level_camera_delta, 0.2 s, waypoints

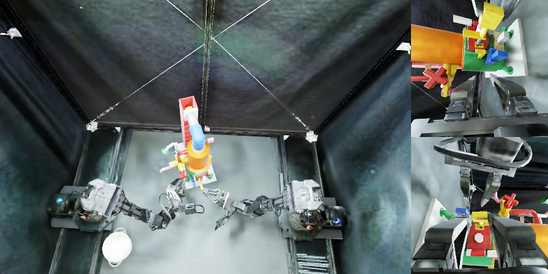R 39 1104 279, -93 6 37, -6 -100 3, 21. L -59 1122 340, 40 20 90, 14 95 -27, 32. Camera 1226, 4 90 44, 100 -4 0

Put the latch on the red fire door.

R499498505500500501493
